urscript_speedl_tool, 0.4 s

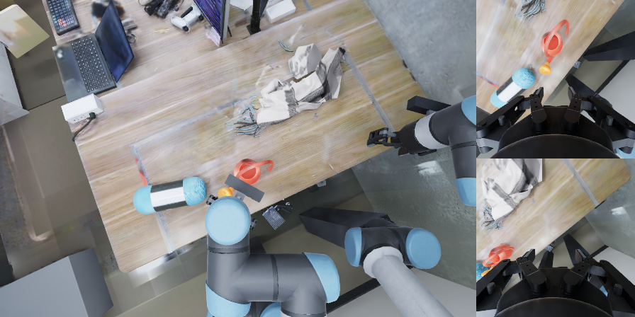R 424 650 147, -2 100 1, 96 2 -27, 85. L -15 682 -29, 0 100 1, 88 0 -48, 53. Camera 963, 0 98 17, 100 0 0

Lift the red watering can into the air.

speedl(in_tool([0.000, 0.000, 0.000, 0.00, 0.00, 0.00]), a=5) # right
rq_move(0) # right
speedl(in_tool([0.199, -0.064, 0.140, -0.01, -0.01, 0.98]), a=5) # left
rq_move(96) # left
